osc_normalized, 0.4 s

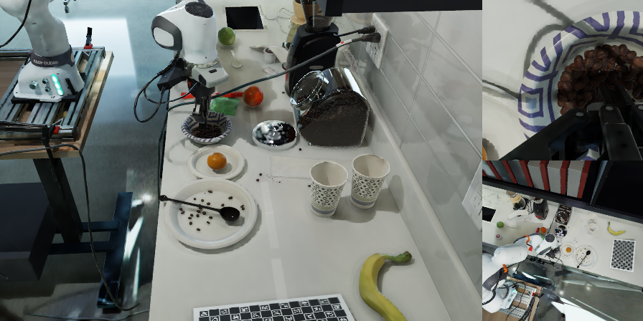R 473 -292 42, -2 1 -100, 24 97 0, 7. Camera 505 -1374 808, 6 76 -64, 100 -7 0

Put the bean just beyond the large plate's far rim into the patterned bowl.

[-0.004, -0.001, 0.000, 0.006, 0.007, -0.002, 0.54]
